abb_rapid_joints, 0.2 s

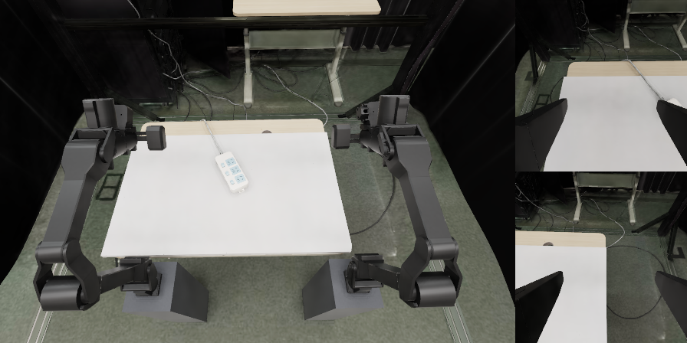R joints 1 70 75 -45 -1 -1, 352 -303 288, 76 2 -65, 4 -100 1, 86. L joints 0 70 75 -45 0 1, 353 312 286, 76 0 -65, -1 -100 -1, 86. Camera -139 -17 871, 53 0 -85, -1 -100 -1
T_ROB_R: MoveAbsJ [0.6,69.7,74.7,-45.0,-0.7,-1.4], vmax, fine, tool0;
T_ROB_R: g_MoveTo 86.0;
T_ROB_L: MoveAbsJ [0.3,70.3,74.7,-45.0,0.0,0.9], vmax, fine, tool0;
T_ROB_L: g_MoveTo 86.0;

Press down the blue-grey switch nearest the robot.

T_ROB_L: MoveAbsJ [-0.1,70.8,75.0,-45.2,0.0,0.3], vmax, fine, tool0;
